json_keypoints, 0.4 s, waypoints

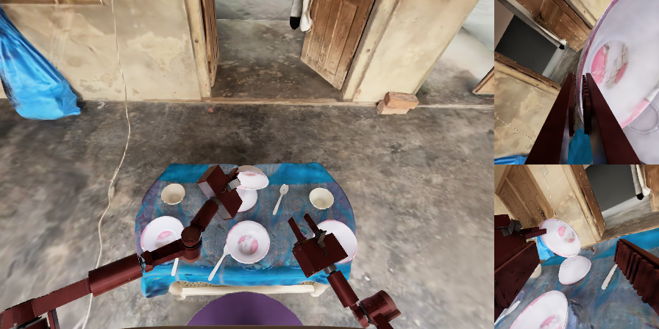R 431 -181 175, 91 42 4, 39 -81 -44, 69. L 600 36 213, 89 -37 -26, -42 -49 -76, 5. Base. Camera 105 -1 904, 61 -1 -79, 0 -100 1
{"right": {"points": [321.9, -231.3, 170.7, 413.2, -145.1, 195.0, 448.1, -216.7, 156.0]}, "left": {"points": [492.9, 80.2, 243.8, 595.0, 30.3, 203.2, 605.4, 42.5, 222.2]}, "base": [0.0, 0.0, 0.000]}

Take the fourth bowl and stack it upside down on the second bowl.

{"right": {"points": [317.0, -236.9, 175.8, 408.5, -150.5, 199.1, 443.0, -222.0, 159.6]}, "left": {"points": [537.5, 64.9, 193.0, 646.8, 18.1, 174.1, 649.5, 20.8, 193.7]}, "base": [-0.1, 0.1, -0.001]}
